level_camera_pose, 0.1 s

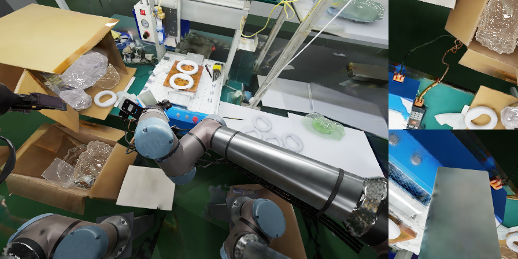R -135 441 346, -25 61 75, -83 27 -49, 60. L -396 336 245, -5 87 49, -99 2 -12, 88. Camera 760, 7 87 50, 100 -8 0
R466610336475561575417527451060 L401584311495587549401502488088

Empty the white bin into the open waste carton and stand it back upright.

R497608348488564576407520469021
